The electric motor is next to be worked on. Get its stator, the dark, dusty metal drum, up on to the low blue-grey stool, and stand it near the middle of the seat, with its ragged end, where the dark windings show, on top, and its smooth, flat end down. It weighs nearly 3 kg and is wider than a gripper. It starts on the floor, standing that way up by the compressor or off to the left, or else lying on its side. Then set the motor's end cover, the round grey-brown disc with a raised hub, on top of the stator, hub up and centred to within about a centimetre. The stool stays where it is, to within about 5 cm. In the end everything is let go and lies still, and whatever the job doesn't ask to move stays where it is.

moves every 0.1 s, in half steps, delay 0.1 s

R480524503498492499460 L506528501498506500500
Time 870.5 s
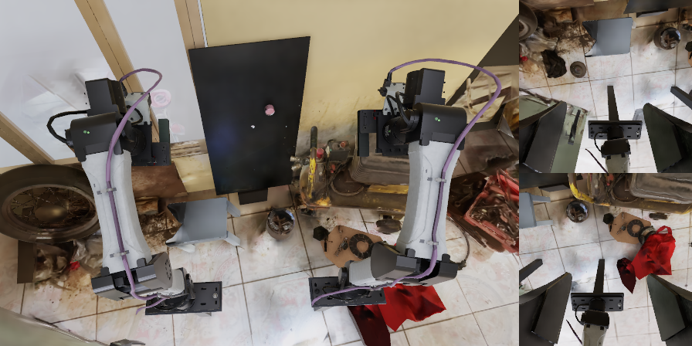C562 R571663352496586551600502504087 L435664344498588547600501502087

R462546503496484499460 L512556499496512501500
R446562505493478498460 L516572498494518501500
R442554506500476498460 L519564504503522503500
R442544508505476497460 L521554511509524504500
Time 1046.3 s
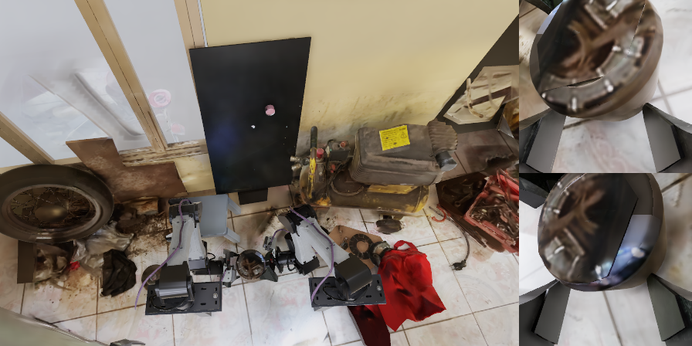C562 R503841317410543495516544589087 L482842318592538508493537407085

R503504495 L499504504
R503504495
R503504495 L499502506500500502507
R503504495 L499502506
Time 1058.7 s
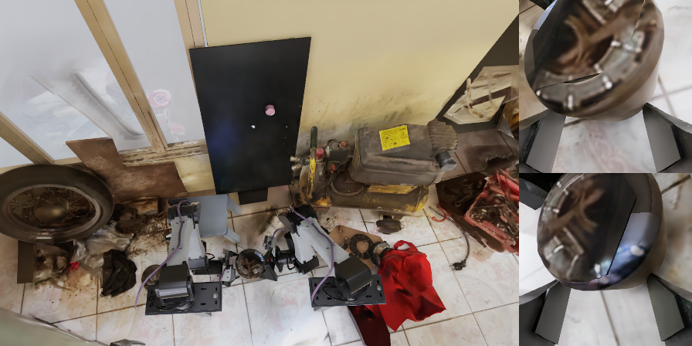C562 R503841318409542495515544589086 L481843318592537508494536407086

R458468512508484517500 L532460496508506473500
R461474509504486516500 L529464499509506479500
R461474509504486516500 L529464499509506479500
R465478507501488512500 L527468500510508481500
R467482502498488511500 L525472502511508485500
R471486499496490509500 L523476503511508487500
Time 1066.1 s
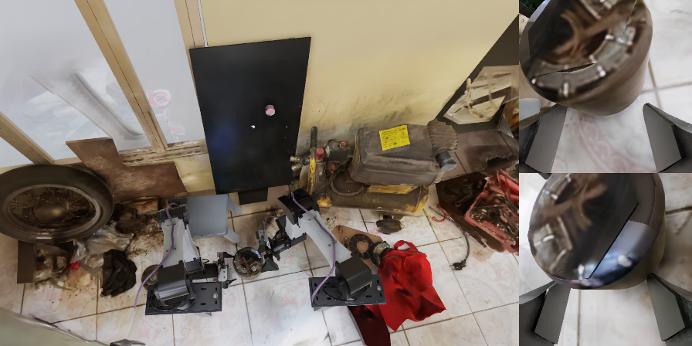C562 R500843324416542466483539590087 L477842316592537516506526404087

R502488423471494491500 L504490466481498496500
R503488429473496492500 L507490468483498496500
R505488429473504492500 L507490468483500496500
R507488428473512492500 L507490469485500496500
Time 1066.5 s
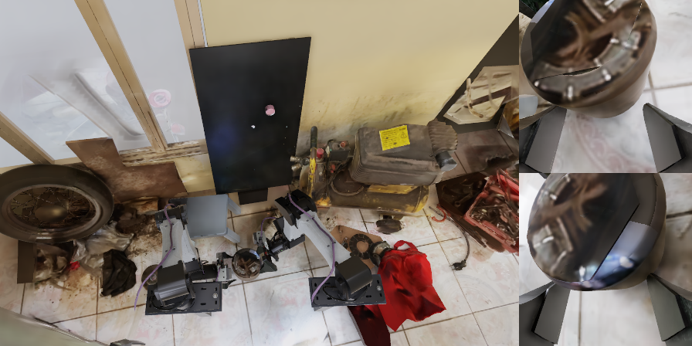C562 R499843323416543466484539591087 L476842315592537517508525403087

R510488438474518494500 L507490469485500496500
R511490450475522498500 L507490471487500497500
R513492460477520499500 L506492476487500497500
R509492469482514502500 L507492480489500497500
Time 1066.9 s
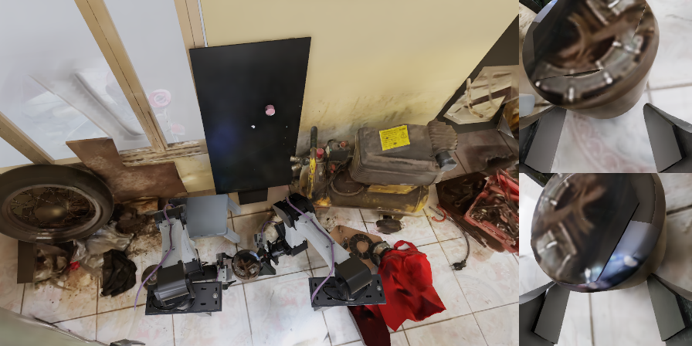C562 R499842320414543475494542591087 L477842314591537516508523403087

R504488474484510502500 L506494482491500496500
R503488479488506503500 L506494484491500496500
R502490481488504503500 L506494484493500496500
R502492481490502502500 L506494484493500498500
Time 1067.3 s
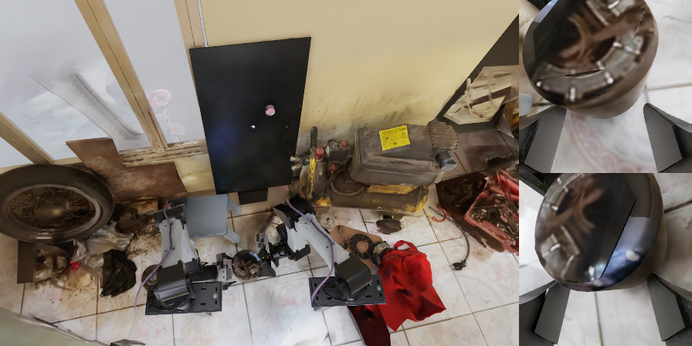C562 R499841319412542478498544590087 L476842314591537516508521403087

R505494478490500502500 L505496486495500497500
R504494481492498502500 L505496488
R504494483492498502500 L506498490
R504494483492498502500 L506498490
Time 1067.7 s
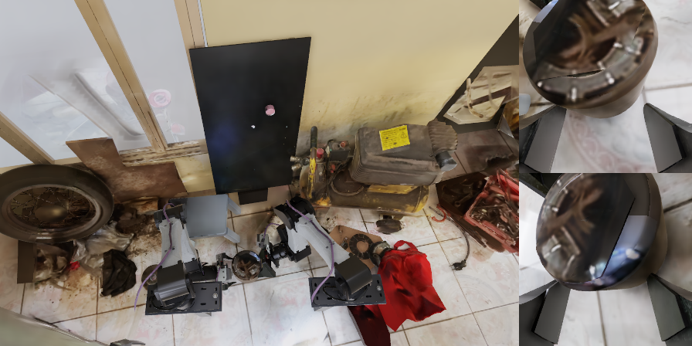C562 R499841319412542478500546589087 L477841313591538515508520402087

R504494483492498502500 L506498490
R503494485494498501500 L506498490
R501494487494498501500 L506498490
R501494487 L506498490
R500496492 L504498493
R498496492 L505498495
R499496494 L503498495
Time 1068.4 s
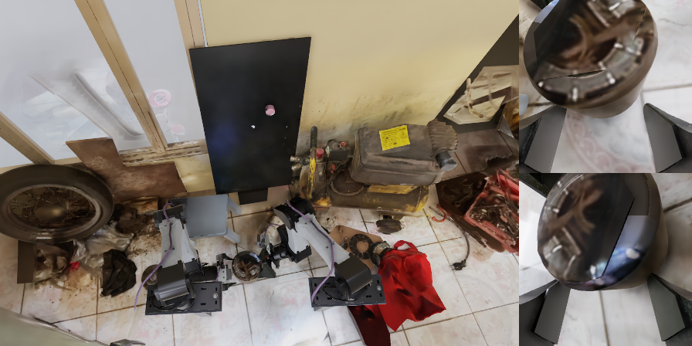C562 R499841318412542478500547588087 L477841312592537515508518402087

R499496494 L503498497
R499496494 L503498495
R499496494 L503498497
R499496494 L503498497
R499498494 L503498495
R499498494 L503498497
R499498496 L503500497
R499498496 L504500499
R499498496
R499498496
R499498496
R499498496 L504500499
R499498496
R499498496
R499498496
R499498496 L504500499
R500496498499500502500 L511496502508506498500
R500494502499504502500 L517494504514510497500
R500492502499506502500 L524492505518512498500
R499492506499508504500 L527490508522514497500
R493492512501506504500 L525490510519512495500
R487494515503504505500 L522490515517508494500
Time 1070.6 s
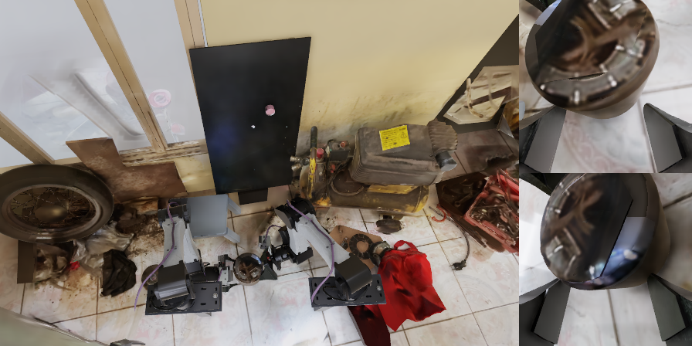C562 R501840315412542478502550587088 L479841311592538512504521402087

R483496514503502503500 L521490518519508493500
R478498511502502501500 L521490518521510493500
R475500506500500500500 L521492518525512492500
R472500503500498498500 L523492517525512492500
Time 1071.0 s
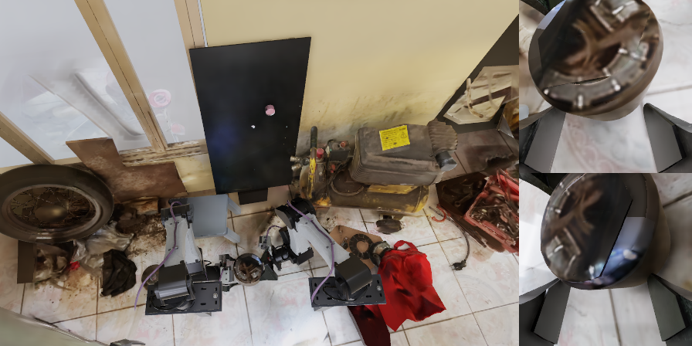C562 R501840315412542478502550586088 L479841312592539512503523403087

R471502501498496499500 L523490517527514491500
R468504497497496497500 L525490517528514489500
R500500500500500500500 L500500500500500500500
R500500500500500500500 L500500500
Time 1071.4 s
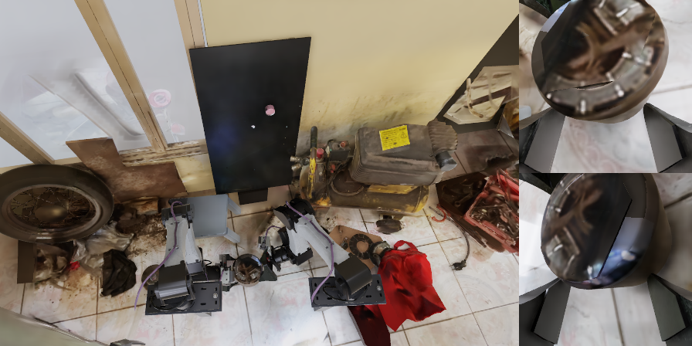C562 R501840314412542477502552586088 L479841312591539512502524403087

R503498505 L494500493
R502498510 L494500493
R503500512 L495502497
R501502520506502499500 L496504507506502501500
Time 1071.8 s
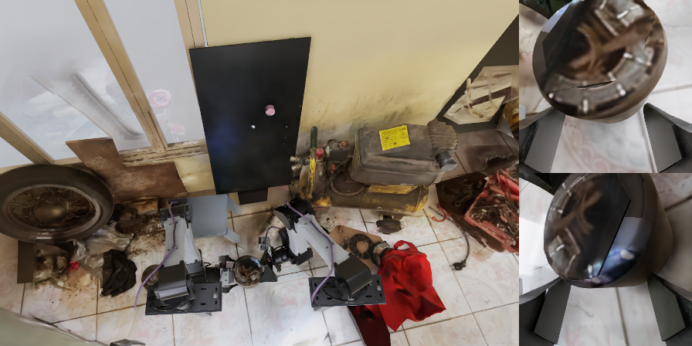C562 R501840313412540474500554584088 L479840310592538511503521402087

R500504525508504498500 L495506514509502502500
R500504525510504498500 L496506515509502502500
R500504527509504496500 L496506517511502502500
R500506527509504496500 L496506517511502502500
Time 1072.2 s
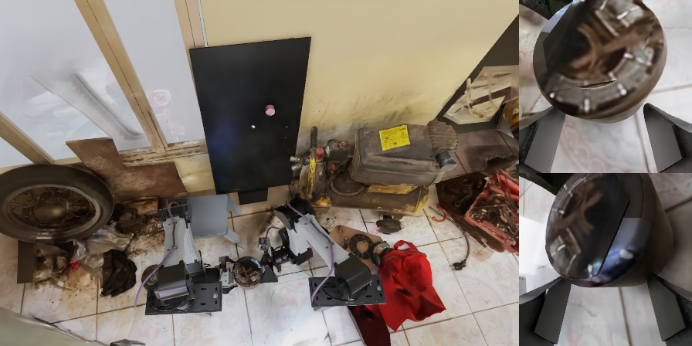C562 R501839312412539473499555583087 L479840309592538510503520402087

R501504520510502498500 L497504511506500501500
R501504512510500498500 L495502505502496500500
R503504503508498500500 L496502499498494499500
R501504506508498500500 L497500497497494497500
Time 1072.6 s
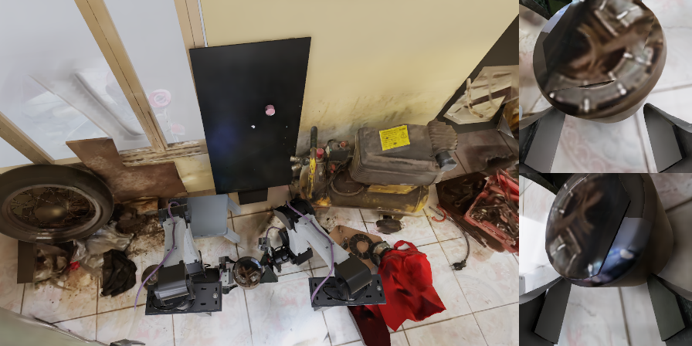C562 R501839312412539473499554584087 L479840309592538511503520402087

R502506508512500499500 L495502497498492499500
R502506508516498498500 L495504497500492498500
R504506509514500499500 L495506497500494500500
R504506509514500499500 L496508499
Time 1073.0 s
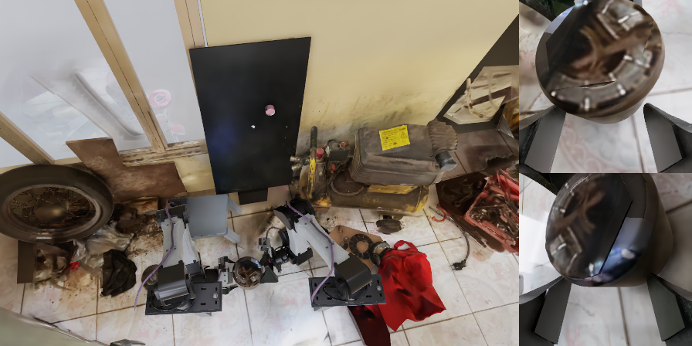C562 R501839312412539473497553585087 L479839308592536512506518402087

R502506510512502497500 L496510501
R504506509512502497500 L496510501
R502506510510502498500 L496510501
R504508507509502496500 L496510501
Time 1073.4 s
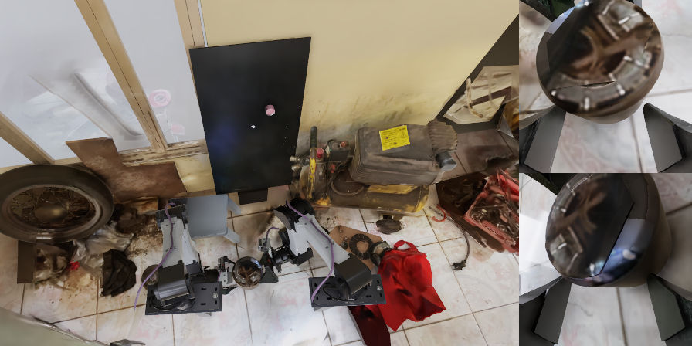C562 R501839312412539473496551586087 L479839308593536513507517402087

R505508505505504495500 L496510501
R505508505502504493500 L498510499
R505508505502504493500 L498510499
R503508505502504493500 L498508499
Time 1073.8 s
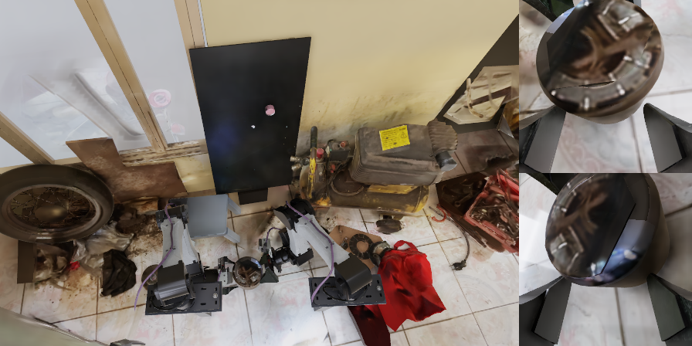C562 R501839313412540474496549587087 L479839308593535513507517402087

R503506503 L498508499
R500504502 L498508499
L498508499
L498508499
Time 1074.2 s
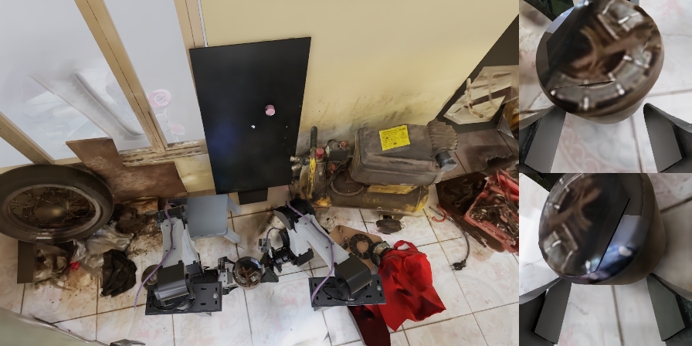C562 R502840313412542476498547588087 L479839308593535513507518402087

L498506499
L498506499
L498504499
hold
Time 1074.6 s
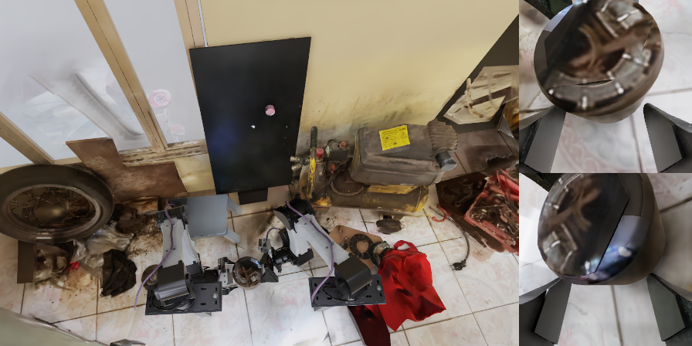C562 R501840313413542476498547588087 L479840308592536513507518402087

hold
hold
hold
hold
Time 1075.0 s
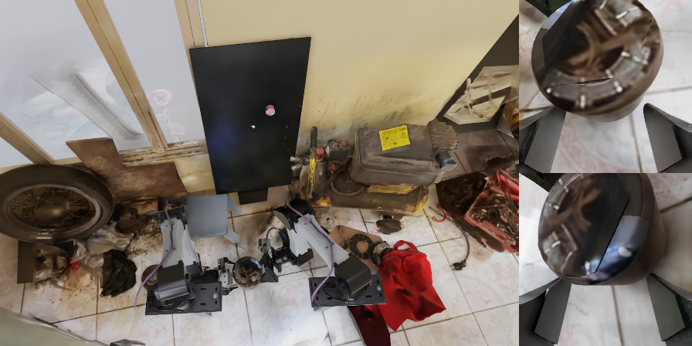C562 R501840313413542476499548588087 L478840308592537513507518402087

R498498499499500502500 L503500503502502500500
R493498498 L506498507504506499500
R493498498 L506498507504506499500
R496498499 L506498507504504499500
L503498505
L503496505
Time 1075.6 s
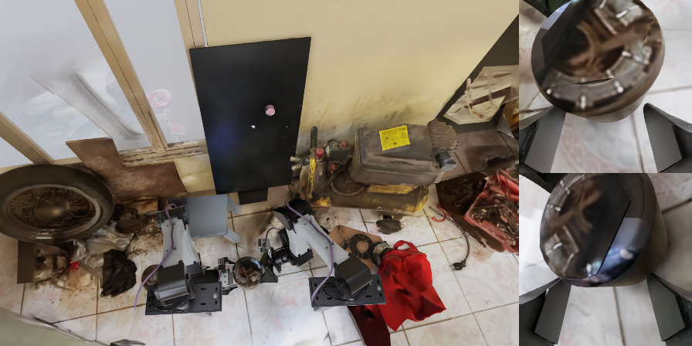C562 R501840313413542475499549587087 L479840308592537513506519402087

L503496503
L503496503
L503496503
L503496503
L503496503
L503496503
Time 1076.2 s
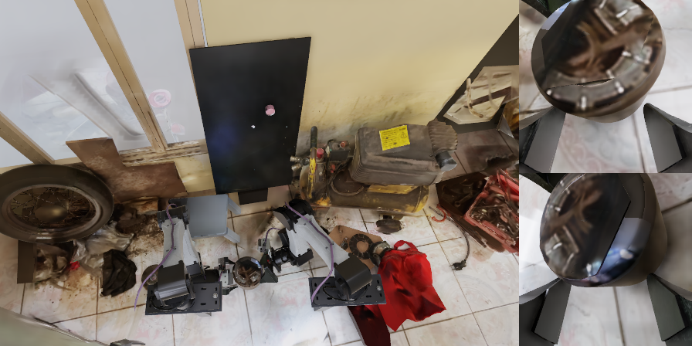C562 R501840313413542475499549587087 L479840309592537512505520402087

L502496501
L502496501
L502496501
R495498497 L505494503506504499500
R491498498 L508494506513506501500
